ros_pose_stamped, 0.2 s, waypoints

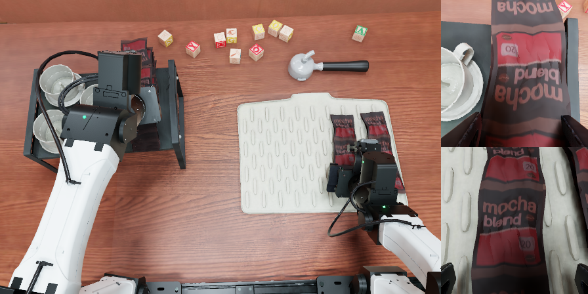R 279 -261 34, 64 -5 -77, -8 -100 0, 86. L 375 214 250, 60 8 -79, 12 -99 -1, 54. Camera 25 36 895, 35 2 -94, -3 -100 -3
right_pose: {position: {x: 0.2790, y: -0.2610, z: 0.0345}, orientation: {x: 0.939, y: -0.037, z: 0.340, w: 0.016}}
right_gripper: {position: 0.0859}
left_pose: {position: {x: 0.3751, y: 0.2137, z: 0.2500}, orientation: {x: -0.945, y: -0.055, z: -0.321, w: 0.022}}
left_gripper: {position: 0.0537}

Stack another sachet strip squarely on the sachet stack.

right_pose: {position: {x: 0.2796, y: -0.2611, z: 0.0260}, orientation: {x: 0.942, y: -0.033, z: 0.334, w: 0.015}}
right_gripper: {position: 0.0862}
left_pose: {position: {x: 0.3721, y: 0.2135, z: 0.2443}, orientation: {x: -0.945, y: -0.036, z: -0.325, w: 0.012}}
left_gripper: {position: 0.0127}
